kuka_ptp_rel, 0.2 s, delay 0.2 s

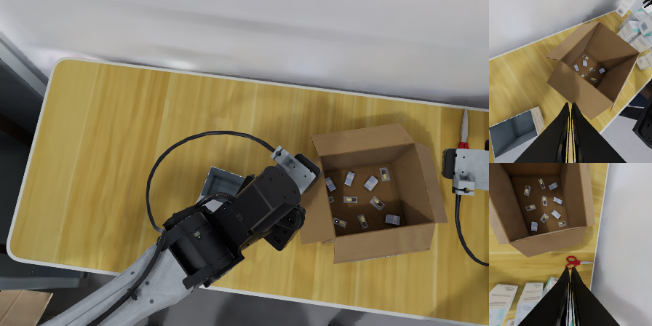R joints -17 92 84 -68 -17 -105, 335 -360 185, 31 22 -93, 95 -3 31, 5. L joints -53 103 81 -27 1 -14, 292 -79 159, 38 -53 -76, -66 -73 17, 6. Camera 166 -7 862, 25 0 -97, 0 -100 0

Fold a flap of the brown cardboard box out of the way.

R: PTP_REL {A1 0.04, A2 0.01, A3 0.00, A4 0.07, A5 0.05, A6 0.21}
R: GRIP(5.3)
L: PTP_REL {A1 -0.14, A2 0.06, A3 0.05, A4 -0.24, A5 -0.40, A6 0.01}
L: GRIP(5.5)
